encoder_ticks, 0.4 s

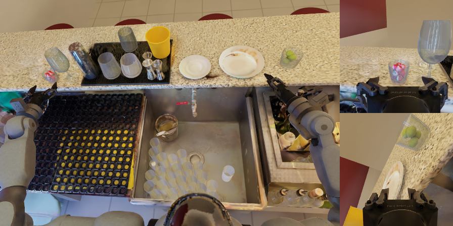R joints -36 34 23 109 141 -17 46, 634 -294 289, 90 35 -26, -9 -45 -89, 45. L joints 52 11 -8 -70 -98 13 12, 618 737 309, 95 16 -26, 17 -99 0, 101. Camera -1 -5 1088, 50 14 -86, 6 -99 -12
1637,2435,2306,3287,3651,1853,2573,45,2639,2173,1956,1251,932,2201,2185,101

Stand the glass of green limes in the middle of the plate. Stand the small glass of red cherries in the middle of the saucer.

1637,2367,2309,3277,3528,1745,2490,71,2639,2173,1956,1251,932,2201,2185,102
